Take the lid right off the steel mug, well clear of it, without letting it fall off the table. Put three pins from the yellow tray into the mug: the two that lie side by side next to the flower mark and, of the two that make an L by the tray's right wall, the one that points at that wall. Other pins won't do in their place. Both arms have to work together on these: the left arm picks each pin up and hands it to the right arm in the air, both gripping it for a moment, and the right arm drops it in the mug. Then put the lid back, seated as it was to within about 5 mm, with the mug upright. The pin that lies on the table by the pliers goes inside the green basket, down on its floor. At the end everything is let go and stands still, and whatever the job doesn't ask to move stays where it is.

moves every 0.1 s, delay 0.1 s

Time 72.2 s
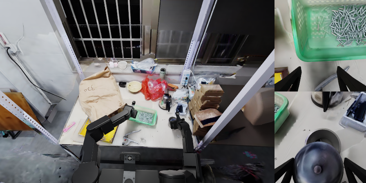C548 R582779406485575565598500522084e597761299 L487776422509596527594500467059e422722363

R500499500
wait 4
R500506509
R500512518
R500518523
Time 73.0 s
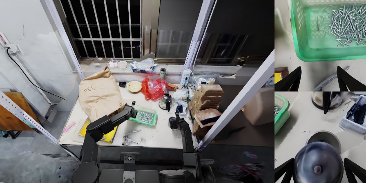C548 R581779408485574566597499523084e597761300 L487776422510596527594500467059e422722363

R501521521
R503519514
R502516510
R502510505
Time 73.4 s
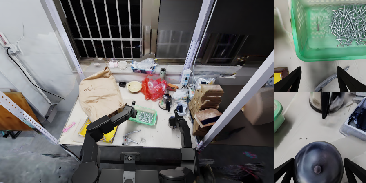C548 R581784415485574566597500523084e595760306 L487776422510596527594500467059e422722363

R501506502
R501503500
R501502500
R501502500
hold
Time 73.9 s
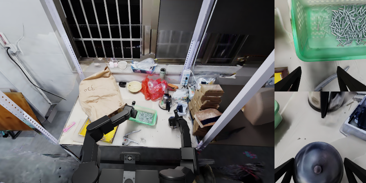C548 R582786416485574565597500522084e594759307 L487776422510596527594500467059e422722363

hold
hold
hold
hold
R500500500500500500515
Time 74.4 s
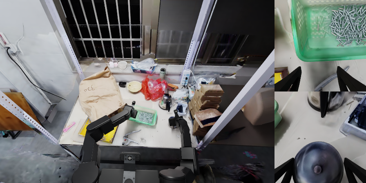C548 R582786416485575565598500522084e594759307 L487776422510596527594500467059e422722363

R500500500500500500515
R500500500500500500510
hold
R500490499
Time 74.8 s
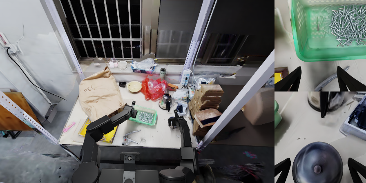C548 R582786417485575565598500522098e594759308 L487776422510596527594500467059e422722363

R501480499
R504465490
R509456482
R513463479504501499500
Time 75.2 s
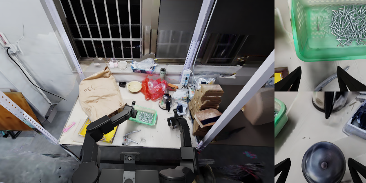C548 R579779415483576563597502524098e595759307 L487776422510596527594500467059e422722363

R517479478
R511496483
R509500490
R510499494
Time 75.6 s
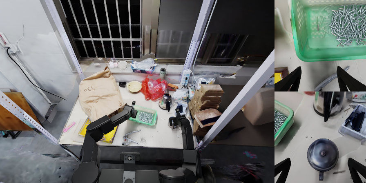C548 R581771410483574566597501524098e597759303 L487776422510596527594500467059e422722363

R510500495
R510500495
R508501496
R503502497
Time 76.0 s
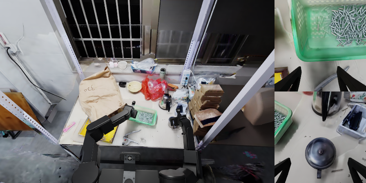C548 R582771409485574566597500523098e598759303 L487776422510596527594500467059e422721363

R501501498
hold
hold
hold
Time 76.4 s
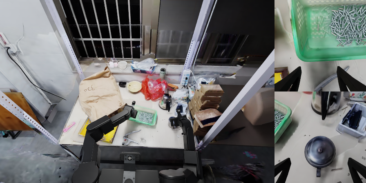C548 R583771409485574566597500523098e598759302 L487776422510596527594500467059e422721363

hold
hold
hold
hold
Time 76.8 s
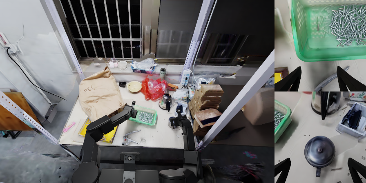C548 R583771408485574566597500523098e598759302 L487776422510596527594500467059e422721363

hold
hold
hold
hold
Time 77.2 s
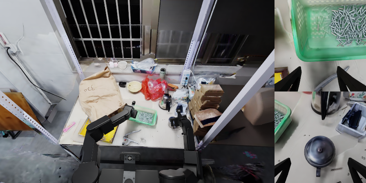C548 R583771408485574566597500523098e598759302 L487776422510596527594500467059e422721363

hold
hold
hold
hold
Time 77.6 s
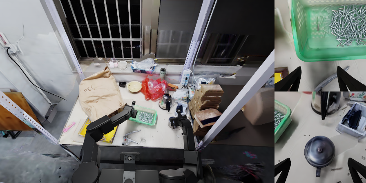C548 R583771408485574566597500523098e598759302 L487776422510596527594500467059e422721363

done
